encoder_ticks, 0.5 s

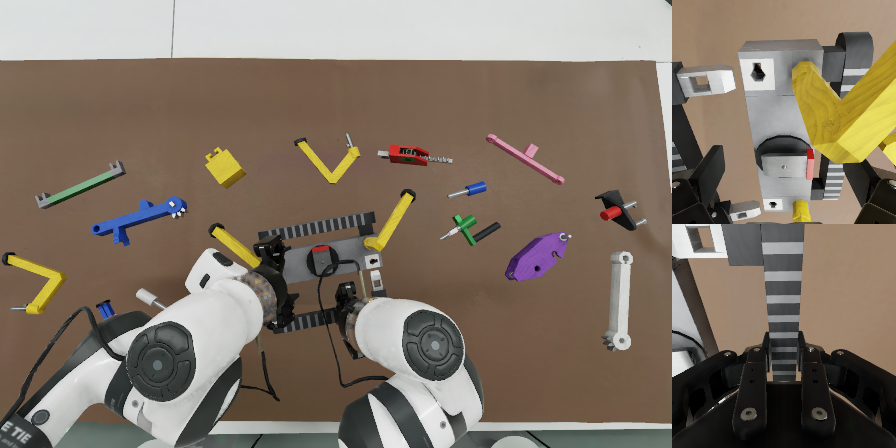R joints 6 5 37 -137 20 149 108, 360 -11 46, -4 26 -97, -99 -17 -1, 25. L joints -3 -4 -38 -140 -11 156 -125, 449 83 97, 21 -22 -95, 97 14 19, 88. Camera 462 0 748, 11 0 -99, 0 -100 0
2121,2104,2469,489,2272,3743,3280,25,2014,1997,1621,453,1927,3818,627,88

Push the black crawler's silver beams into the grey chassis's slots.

2121,2104,2469,489,2272,3743,3280,0,2020,2039,1613,457,1989,3859,564,88
